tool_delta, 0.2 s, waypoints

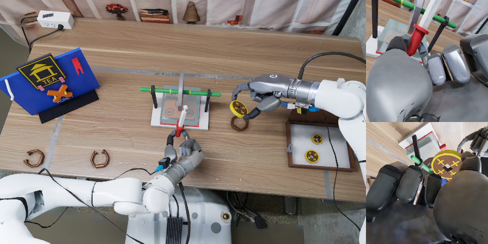R 183 777 374, -39 89 -24, 37 -9 -92, 57, tips -68 -131 233, -66 -203 232, -28 -136 138, -7 -141 132, 7 -153 121. L -16 903 347, -19 -7 98, 94 29 20, 15, tips -61 155 218, -62 180 219, -32 148 126, -15 158 120, 5 161 111. Camera 1036, 0 92 39, 100 0 0

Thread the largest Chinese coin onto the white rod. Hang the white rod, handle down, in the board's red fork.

R436466505490503505456 L492505491500500499485i500500500
